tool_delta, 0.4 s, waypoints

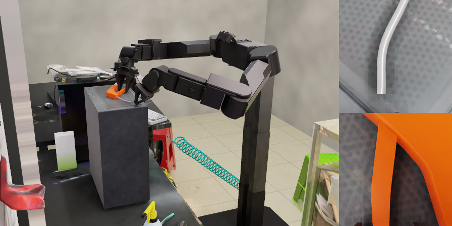R -207 520 1733, -17 88 -45, -94 0 34, 31. L -133 522 1565, -55 77 31, 50 1 87, 0. Camera 993, 0 34 94, 100 0 0

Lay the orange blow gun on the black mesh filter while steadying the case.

R503497421500502499501 L513502474498498500500
